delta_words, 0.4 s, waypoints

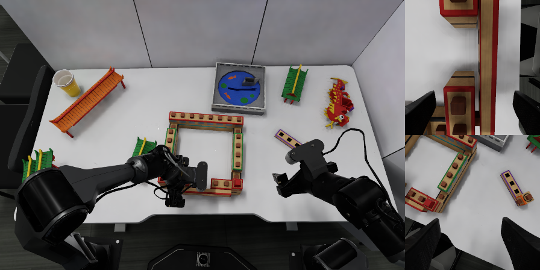R 208 635 195, -22 85 49, 92 0 40, 74. L -79 800 200, 9 100 -1, -8 0 -100, 97. Camera 852, -2 91 42, 100 2 0

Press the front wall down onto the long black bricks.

R right 0 tipaway 0 open 1 L away 1 tipaway 0 close 74
